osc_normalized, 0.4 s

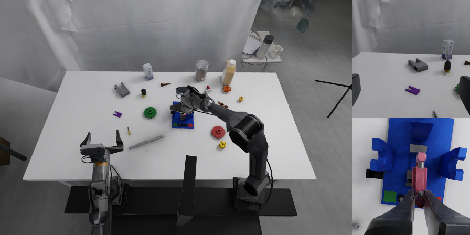R 367 -29 108, 31 3 -95, 6 -100 -1, 10. L 186 322 208, 99 13 -7, 13 -99 -7, 105. Camera -173 38 927, 52 -2 -85, -1 -100 2

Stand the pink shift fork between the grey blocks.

[0.064, 0.047, -0.032, 0.008, -0.028, -0.105, 1.00, 0.000, 0.000, 0.000, 0.000, 0.000, 0.000, -0.99]
